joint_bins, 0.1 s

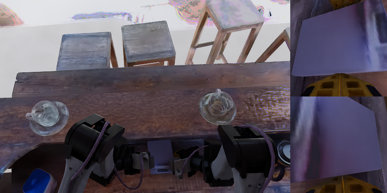R joints 8 141 36 50 -40 -94, 315 -89 17, 35 70 -62, 78 15 61, 0. L joints -21 142 33 62 32 53, 293 31 20, 34 -71 -62, -93 -18 -31, 0. Camera 54 11 956, 48 5 -87, 10 -100 0

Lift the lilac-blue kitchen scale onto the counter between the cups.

128 120 116 131 128 128 0 122 121 118 133 124 123 0
